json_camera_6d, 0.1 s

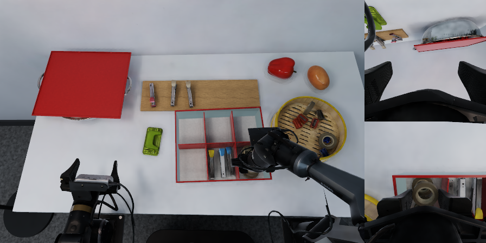R 212 138 789, 4 38 93, -100 4 3, 48. L -243 122 733, 1 -71 70, -100 -6 -5, 100. Camera 854, -5 -38 -92
{"right": {"position": [0.212, 0.138, 0.789], "rotation": [0.025, 0.926, -0.377, -0.999, 0.040, 0.032], "gripper": 0.048}, "left": {"position": [-0.243, 0.122, 0.733], "rotation": [-0.076, 0.698, 0.712, -0.997, -0.061, -0.046], "gripper": 0.100}}

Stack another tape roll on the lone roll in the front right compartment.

{"right": {"position": [0.218, 0.153, 0.813], "rotation": [0.018, 0.918, -0.395, -0.998, 0.039, 0.044], "gripper": 0.009}, "left": {"position": [-0.242, 0.122, 0.732], "rotation": [-0.074, 0.697, 0.713, -0.997, -0.061, -0.045], "gripper": 0.100}}
